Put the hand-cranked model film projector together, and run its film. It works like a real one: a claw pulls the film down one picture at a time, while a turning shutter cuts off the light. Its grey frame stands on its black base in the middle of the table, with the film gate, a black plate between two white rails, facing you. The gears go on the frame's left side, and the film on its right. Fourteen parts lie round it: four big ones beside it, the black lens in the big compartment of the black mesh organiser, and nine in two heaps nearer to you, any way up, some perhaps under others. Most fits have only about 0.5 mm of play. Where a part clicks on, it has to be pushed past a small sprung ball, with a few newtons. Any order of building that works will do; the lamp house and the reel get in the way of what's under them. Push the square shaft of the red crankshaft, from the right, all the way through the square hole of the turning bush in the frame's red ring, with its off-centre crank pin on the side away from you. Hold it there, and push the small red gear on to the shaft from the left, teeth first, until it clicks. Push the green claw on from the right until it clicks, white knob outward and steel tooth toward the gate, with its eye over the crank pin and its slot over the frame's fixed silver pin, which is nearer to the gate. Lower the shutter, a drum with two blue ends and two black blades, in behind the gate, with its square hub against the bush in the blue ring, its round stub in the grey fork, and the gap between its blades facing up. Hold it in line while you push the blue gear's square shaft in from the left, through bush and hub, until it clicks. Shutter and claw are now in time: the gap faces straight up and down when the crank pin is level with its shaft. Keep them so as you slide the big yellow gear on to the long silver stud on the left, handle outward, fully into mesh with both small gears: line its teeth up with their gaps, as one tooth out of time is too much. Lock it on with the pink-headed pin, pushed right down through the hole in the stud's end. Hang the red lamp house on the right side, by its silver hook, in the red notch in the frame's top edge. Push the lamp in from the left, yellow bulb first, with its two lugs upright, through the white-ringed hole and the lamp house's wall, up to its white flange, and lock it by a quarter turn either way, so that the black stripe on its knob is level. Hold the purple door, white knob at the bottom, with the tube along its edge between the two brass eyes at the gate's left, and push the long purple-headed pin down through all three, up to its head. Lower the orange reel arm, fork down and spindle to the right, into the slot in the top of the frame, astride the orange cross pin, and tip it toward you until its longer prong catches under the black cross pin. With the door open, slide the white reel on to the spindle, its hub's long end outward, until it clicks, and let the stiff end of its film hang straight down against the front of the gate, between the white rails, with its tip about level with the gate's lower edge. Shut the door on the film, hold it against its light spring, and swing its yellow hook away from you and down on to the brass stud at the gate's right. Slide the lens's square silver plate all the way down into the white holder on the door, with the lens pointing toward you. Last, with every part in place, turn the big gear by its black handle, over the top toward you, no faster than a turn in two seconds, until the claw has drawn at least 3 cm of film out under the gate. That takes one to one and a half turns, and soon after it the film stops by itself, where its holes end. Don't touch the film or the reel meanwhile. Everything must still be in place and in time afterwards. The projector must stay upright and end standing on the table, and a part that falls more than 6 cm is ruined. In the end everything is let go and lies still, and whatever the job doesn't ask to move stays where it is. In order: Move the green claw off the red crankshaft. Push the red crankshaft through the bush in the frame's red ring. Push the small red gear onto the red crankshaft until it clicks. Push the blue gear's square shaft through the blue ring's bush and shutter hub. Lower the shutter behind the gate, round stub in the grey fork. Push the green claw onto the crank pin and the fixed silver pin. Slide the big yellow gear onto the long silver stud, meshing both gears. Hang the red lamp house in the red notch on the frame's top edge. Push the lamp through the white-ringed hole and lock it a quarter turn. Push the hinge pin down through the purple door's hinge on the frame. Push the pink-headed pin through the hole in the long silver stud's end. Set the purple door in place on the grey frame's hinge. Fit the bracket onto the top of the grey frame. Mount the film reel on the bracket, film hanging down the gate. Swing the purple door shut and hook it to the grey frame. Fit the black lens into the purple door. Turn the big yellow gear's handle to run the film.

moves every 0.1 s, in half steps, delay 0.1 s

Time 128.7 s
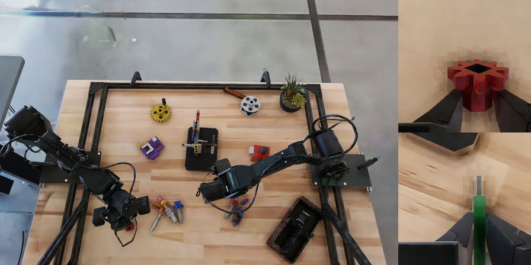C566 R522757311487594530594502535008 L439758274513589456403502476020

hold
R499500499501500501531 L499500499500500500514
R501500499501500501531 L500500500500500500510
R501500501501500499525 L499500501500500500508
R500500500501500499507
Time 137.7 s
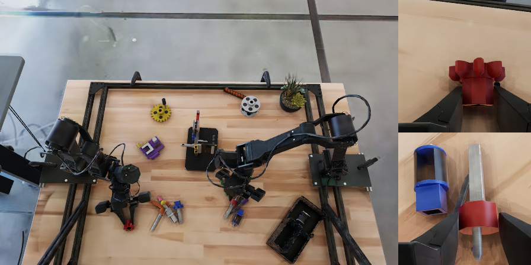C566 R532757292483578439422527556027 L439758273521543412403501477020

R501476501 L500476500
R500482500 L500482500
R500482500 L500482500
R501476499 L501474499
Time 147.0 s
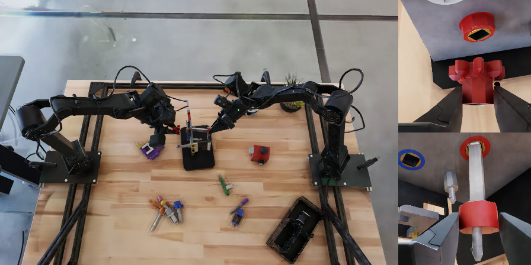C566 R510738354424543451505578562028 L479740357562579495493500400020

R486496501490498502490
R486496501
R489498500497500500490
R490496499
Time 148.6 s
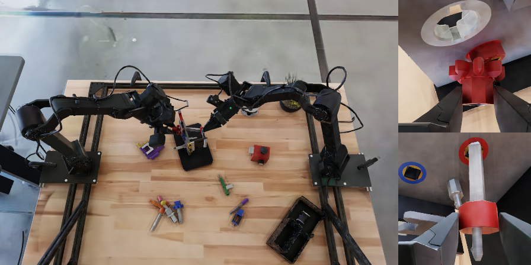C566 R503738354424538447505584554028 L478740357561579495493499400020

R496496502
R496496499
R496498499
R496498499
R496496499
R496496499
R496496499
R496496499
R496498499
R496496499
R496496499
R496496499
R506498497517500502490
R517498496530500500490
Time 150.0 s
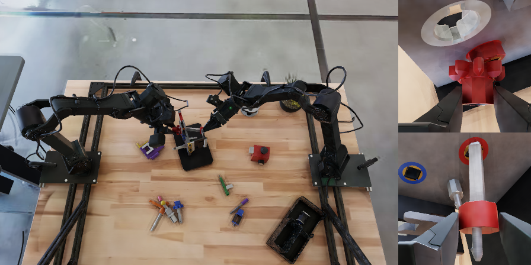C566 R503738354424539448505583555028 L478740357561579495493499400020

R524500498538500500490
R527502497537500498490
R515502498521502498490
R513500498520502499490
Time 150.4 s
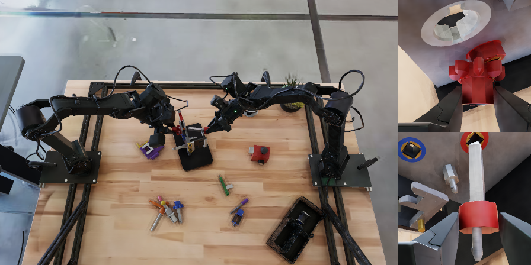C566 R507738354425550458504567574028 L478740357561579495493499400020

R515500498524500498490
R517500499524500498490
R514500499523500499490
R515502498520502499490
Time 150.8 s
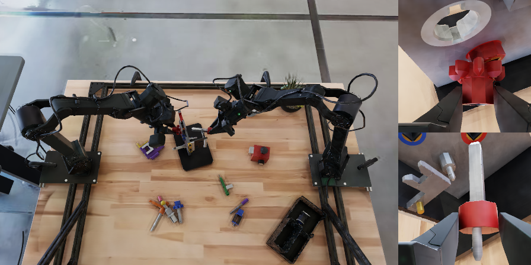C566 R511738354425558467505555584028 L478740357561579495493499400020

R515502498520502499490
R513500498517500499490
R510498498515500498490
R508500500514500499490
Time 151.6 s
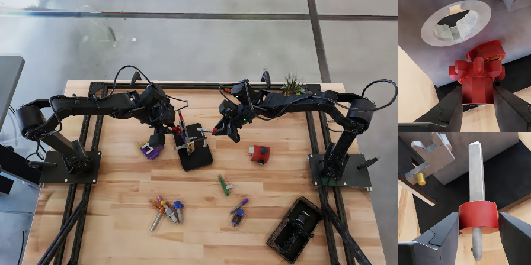C566 R515738353426564480506536593028 L478740357561579495493499400020

R508500500510500498490
R508500500511500500490
R508500500514500499490
R510500498514500499490
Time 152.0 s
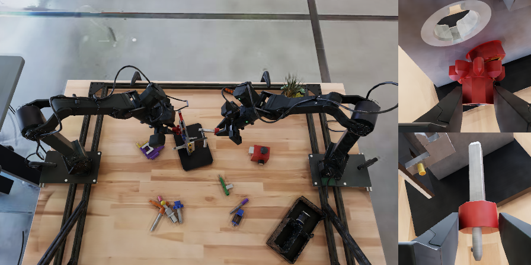C566 R517738353427566486507528596028 L478740357561579495493499400020

R508498500514500499490
R508500500511500500490
R506500500
R501500499
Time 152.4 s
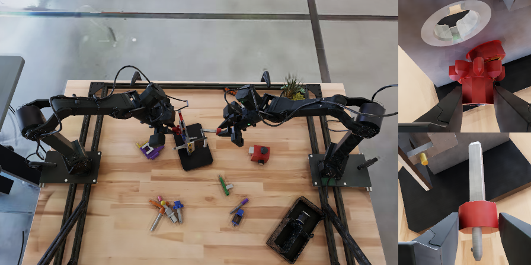C566 R519738353427568491506520598028 L478740357561579495493499400020

hold
hold
R490502505500494497490
R481500509500486494490
R475500512500482494490
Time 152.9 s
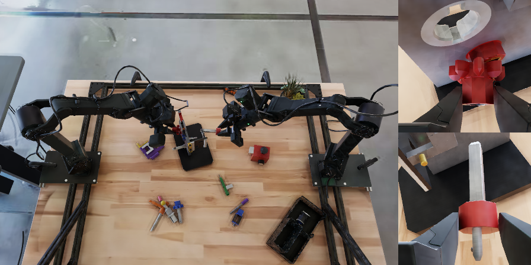C566 R517738354429569488503520598028 L478740357561579495493499400020

R478500512500480494490
R481502512500482494490
R481500509498484496490
R489500506499490499490
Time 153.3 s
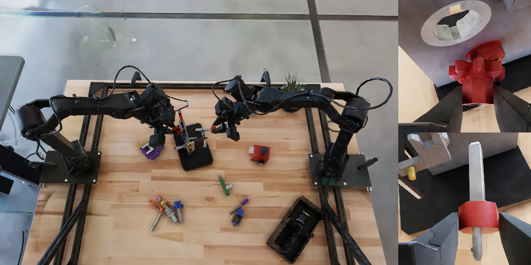C566 R513738357433571479491521597028 L478740357561579495493499400020

R489500506499490499490
R489502506499490499490
R486498509499488499490
R489498506499488499490
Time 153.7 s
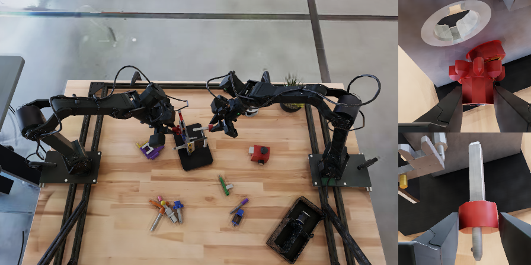C566 R511739358435572474486522596028 L478740357561579495493499400020

R490498507499490499490
R490500507499492499490
R492502506499492499490
R492500503500494500490
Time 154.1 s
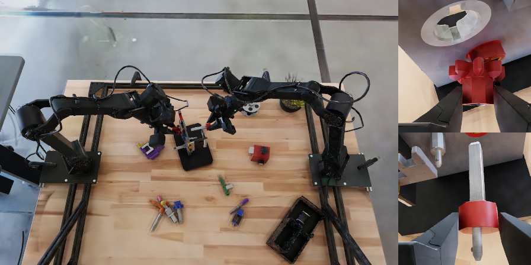C566 R509739359438572469480524595028 L478740357561579495493499400020

R492500500499494501490
R490500502
R492500503497496500490
R490500502499494499490
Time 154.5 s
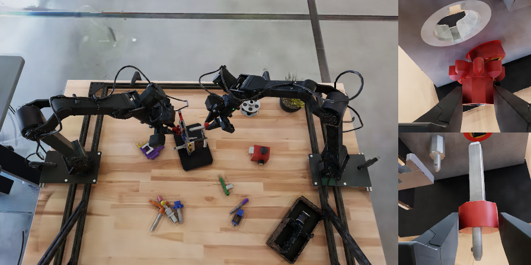C566 R507739359439571466476525594028 L478740357561579495493499400020

R490498502499494499490
R490500502500494500490
R490500502499496501490
R490500502497496500490
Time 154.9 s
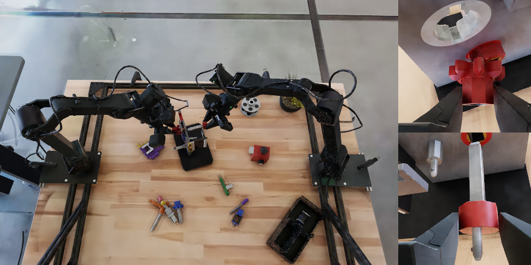C566 R506739360440571463473525593028 L478740357561579495493499400020

R493500502
hold
hold
hold
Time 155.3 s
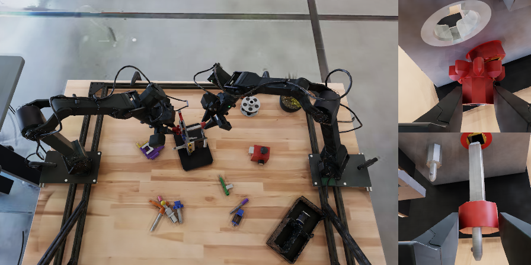C566 R505739360441571462472526592028 L478740357561579495493499400020

hold
R493500499
R489500498
R483500495
R483502495
R481500497497500500490
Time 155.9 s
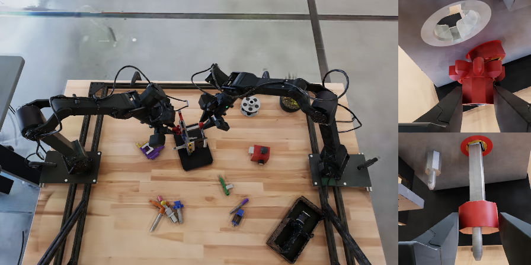C566 R502739360441571461471526592028 L478740357561579495493499400020

R481500494493500499490
R483498495483500495490
R487498493474498493490
R488498495470498491490
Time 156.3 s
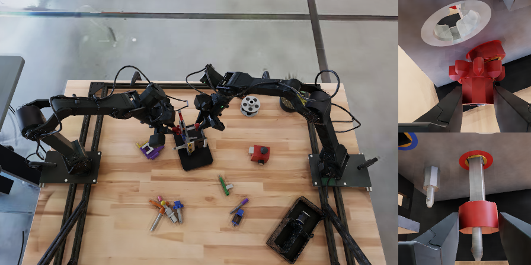C566 R498739358443568454472537589028 L478740357561579495493499400020

R488498495470498491490
R488496495470500491490
R486498495470500491490
R484498494480498495490
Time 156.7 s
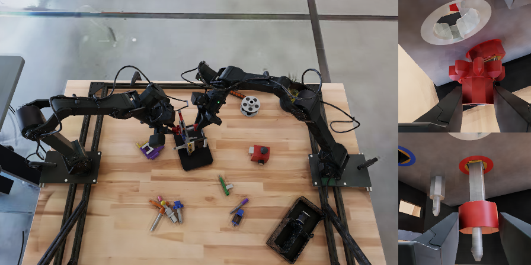C566 R498739358447562442476555580028 L478740357561579495494499400020

R481496494490498499490
R483500492
R484498494499498501490
R483498492 L503498503
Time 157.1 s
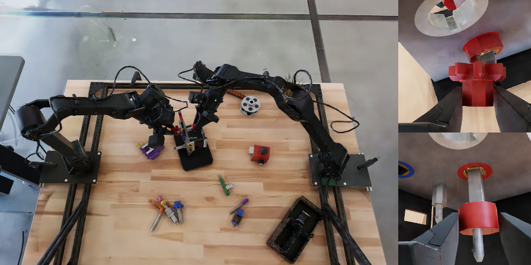C566 R496739358449559437479562575028 L477741356559580495493498400020

R483498492 L504496501
R481500491 L504494501
R480496490 L506494503
R481498491 L507492504
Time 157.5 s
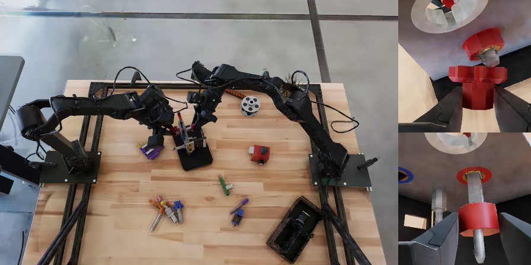C566 R494739358449559437479562575028 L476742356558581495494498400020

R483500489 L509490502
R483498489 L510488504
R481498488 L509490502
R478498488 L510488504
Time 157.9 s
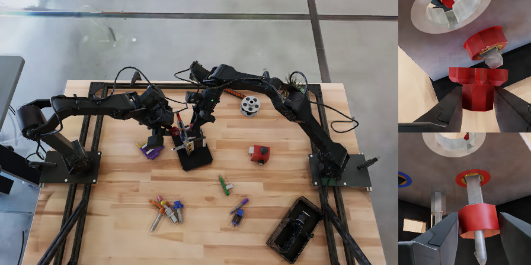C566 R493739358449559437479562575028 L475743356557582494494498400020

R478498488 L510488504
R481498488 L510486504503500494490
R484498488 L511486502503500494490
R490488491500498508490 L513486504503500494490
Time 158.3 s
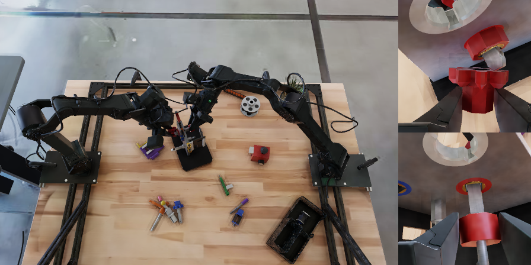C566 R491739357449559437479562575027 L475743356557582495494498400020

R494494492 L510486504
R497500492 L510484504501500493490
R495498493 L510486504
R495500493 L510486504
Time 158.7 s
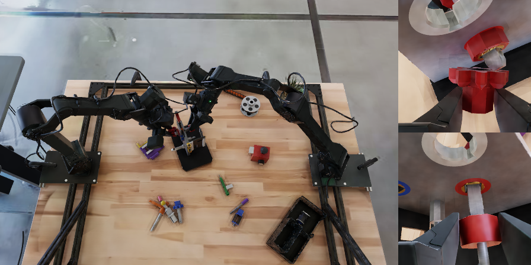C566 R491739357448558438478561576027 L475744356557582495494498400020

R495498493 L512486505
R495498490 L510484504
R495498490 L510486504
R495498493 L510486504
R495498493 L510486504
R494498492 L510486504
R495500490 L510486504
R495498493 L510486504
R506500497 L510486504
R517500499 L510486504
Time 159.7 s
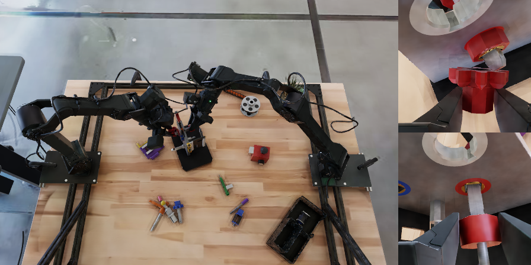C566 R491739357448558438478561576027 L476743356558581495494498400020

R524500500 L510486504
R524500503 L509486502
R516500504 L504490501
R513500504511500502490 L503494500
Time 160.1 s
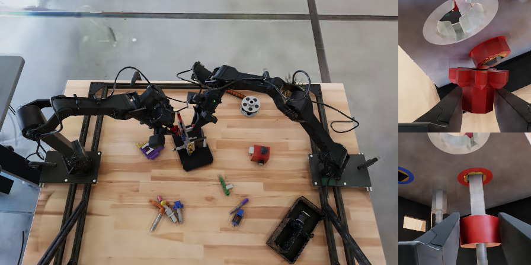C566 R495739357448557437476561575026 L478741357561579496494499400020

R516500504521500506490
R517502505532502510490
R514502505536502511490
R513502504537502510490
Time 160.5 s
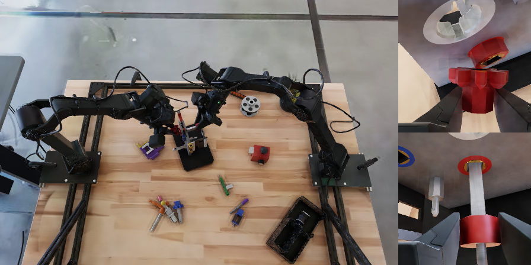C566 R498739358445564447474547584026 L478741357561579496494499400020

R513500507534502510490
R510502504521500506490
R510502501509500502490
R509500502
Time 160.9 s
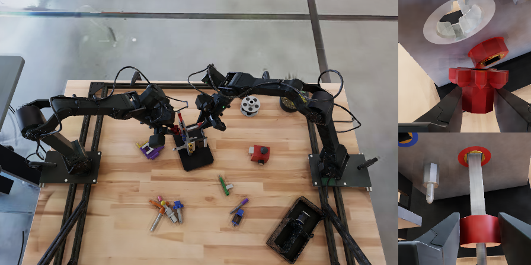C566 R500739359441570460472529591026 L478741357561579496494499400020

R511502502
R510500504503500500490
R509500502
R507500501
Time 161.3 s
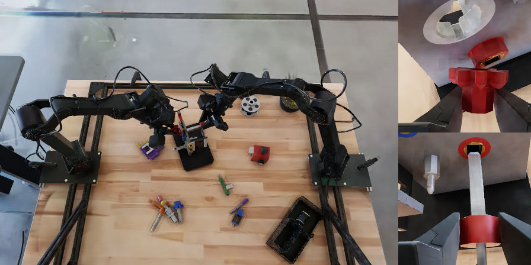C566 R502739360441570461472528592026 L478741357561579496494499400020

R509502502
R510502501
R509500502
R509500502
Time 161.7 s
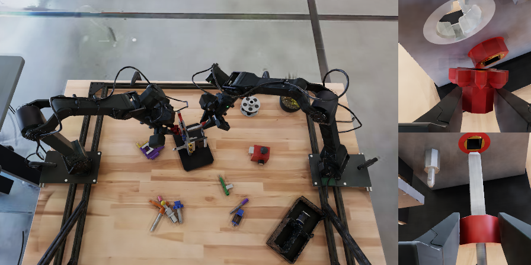C566 R504739360441570461472527592026 L478741357561579496494499400020

R509500502
R511500502
R507502501
hold
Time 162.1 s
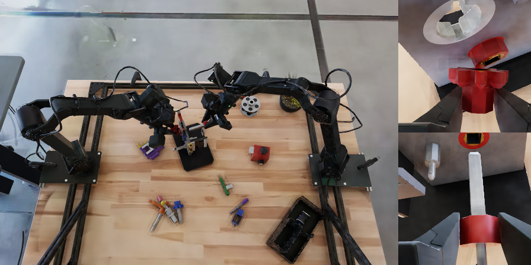C566 R505739361441570461472527592026 L478741357561579496494499400020

hold
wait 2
R507504495501498499490
R519512491508490494490
R537526480514478488490
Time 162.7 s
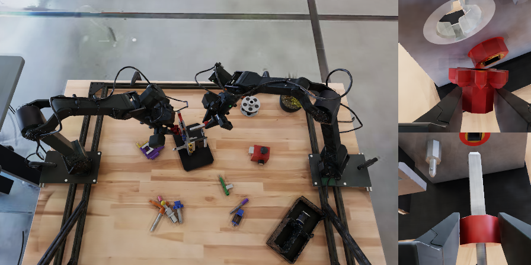C566 R507740360442572461470526592026 L478741357561579496494499400020

R554534474516468485490
R568536465516460482490
R576534461518456481490
R576528461513454482490
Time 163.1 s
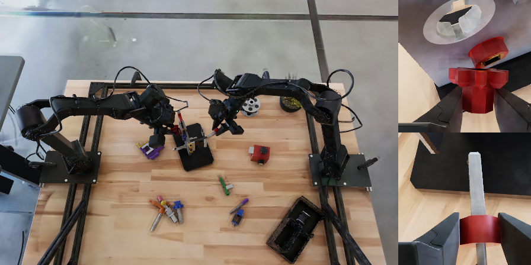C566 R518745354459580457452521585026 L478741357561579496494499400020

R571520467509456484490
R560512473505464488490
R538506486504478493490
R515504492501490496490
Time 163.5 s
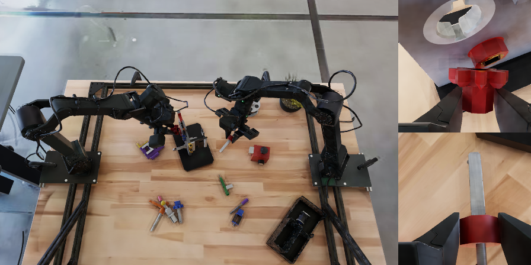C566 R532748348480586452431522569026 L478741357561579496494499400020

hold
hold
hold
hold
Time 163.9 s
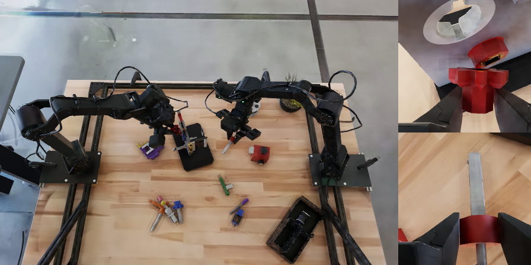C566 R532748348482586452430523568026 L478741357561579496494499400020

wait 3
R500504500
R500508500
R501510501
R500512500
R500512500
R500510500
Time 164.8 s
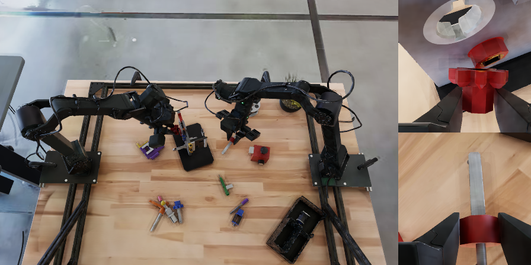C566 R532750348482586452430523568026 L478741357561579496494499400020

R501506499
R501506501
R503510500
R500512500
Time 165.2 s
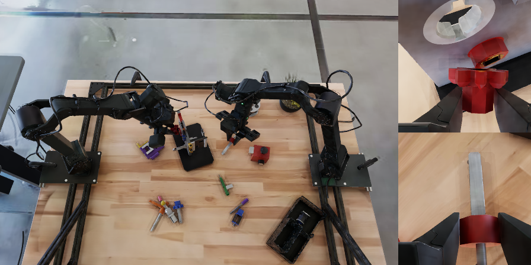C566 R532752348482586452430523568026 L478741357561579496494499400020

R501512499
R501510499
R500510500
R500510500
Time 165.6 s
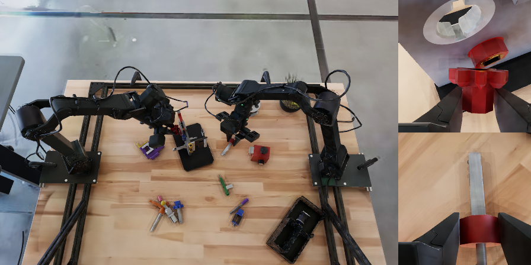C566 R532754348482586452430523568026 L478741357561579496494499400020

R500506500
hold
hold
hold
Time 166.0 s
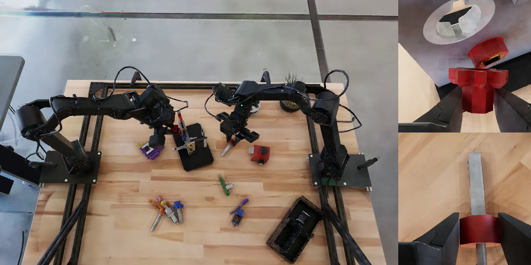C566 R532754348482586452430523568026 L478741357561579496494499400020

R501500499500500500516
R500500500500500500516
R500500500500500500515
hold
hold
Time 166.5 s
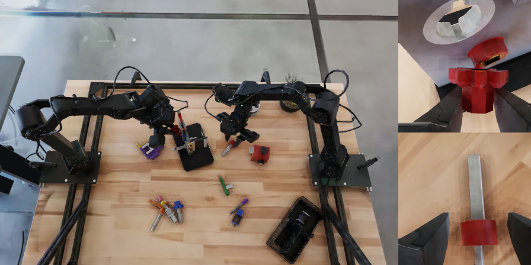C566 R532754348482586452430523568041 L478741357561579496494499400020

hold
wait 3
R503490506
R505482510
R506476514
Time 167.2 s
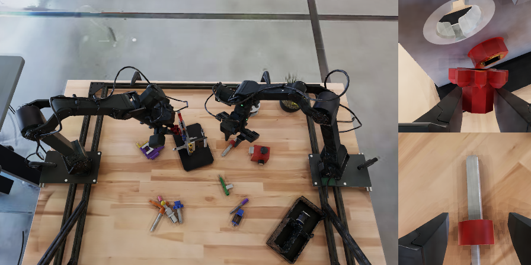C566 R532753348481586453430522568041 L478741357561579496494499400020

R508476515499500501500
R508478512
R507488510498500509500
R507496510498498514500
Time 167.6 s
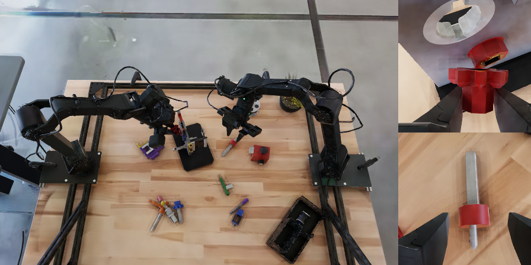C566 R534749351480585452430522568041 L478741357561579496494499400020

R509502508496498516500
R507500507496498513500
R504500504499498507500
R504502501499498507500
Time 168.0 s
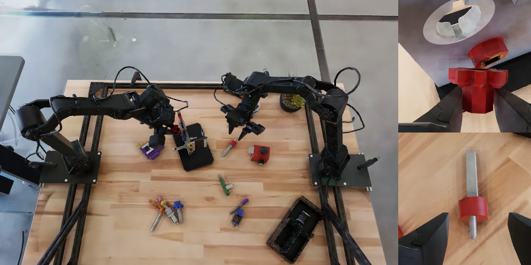C566 R535749353473582450428517567041 L478741357561579496494499400020

R506502503498498511500
R509502505498498514500
R507500504499498513500
R507502504499498513500
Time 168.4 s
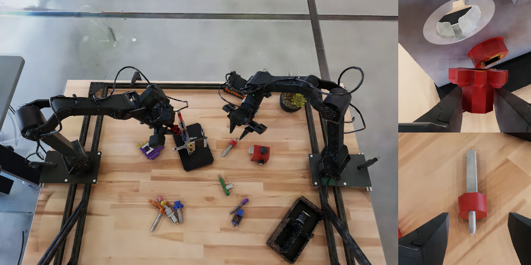C566 R536749354467579449426512566041 L478741357561579496494499400020

R507502504499498513500
R507500504499498513500
R507500504499500513500
R507500504499500513500
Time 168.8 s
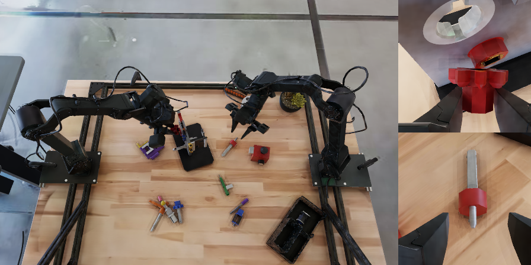C566 R537749354460575448424505565041 L478741357561579496494499400020

R510502504501498514500
R506502503500498508500
hold
hold
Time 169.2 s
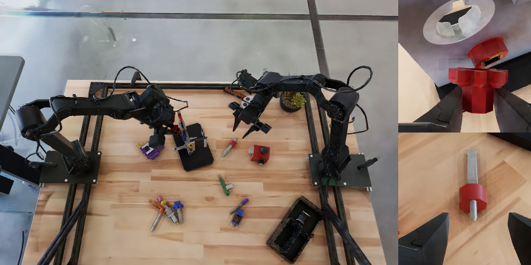C566 R538749355455572448424500565041 L478741357561579496494499400020

hold
hold
R497508494
R493512490499502501500
R494516489
